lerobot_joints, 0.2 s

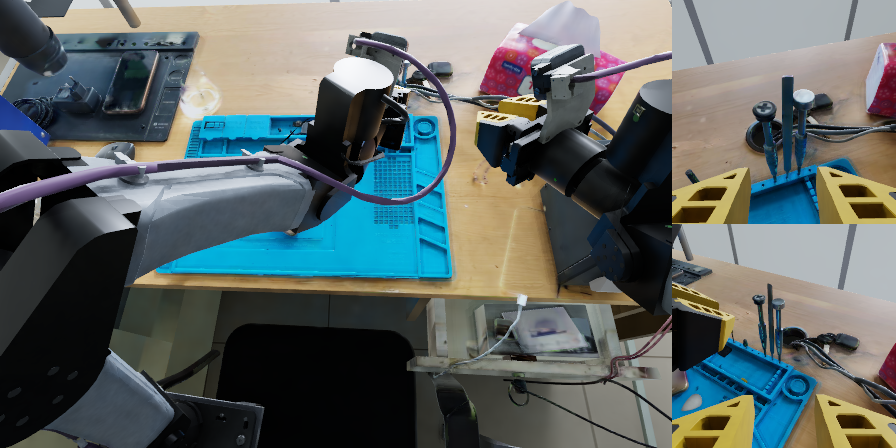R joints 11 85 41 26 -24 -7, 407 -109 183, 78 56 -28, 58 -81 -1, 26. L joints -31 106 58 27 -18 -5, 470 32 147, 92 -19 -34, -21 -98 -3, 29. Camera 79 17 552, 40 12 -91, 13 -99 -7
{"right_j1.pos": 10.9, "right_j2.pos": 84.5, "right_j3.pos": 40.5, "right_j4.pos": 26.5, "right_j5.pos": -24.3, "right_j6.pos": -6.6, "right_grip.pos": 28, "left_j1.pos": -31.1, "left_j2.pos": 106.2, "left_j3.pos": 58.3, "left_j4.pos": 27.1, "left_j5.pos": -18.4, "left_j6.pos": -5.2, "left_grip.pos": 31}

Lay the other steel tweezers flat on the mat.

{"right_j1.pos": 10.9, "right_j2.pos": 84.5, "right_j3.pos": 40.5, "right_j4.pos": 26.5, "right_j5.pos": -24.3, "right_j6.pos": -6.6, "right_grip.pos": 27, "left_j1.pos": -31.1, "left_j2.pos": 105.5, "left_j3.pos": 58.8, "left_j4.pos": 31.0, "left_j5.pos": -18.4, "left_j6.pos": -5.0, "left_grip.pos": 31}
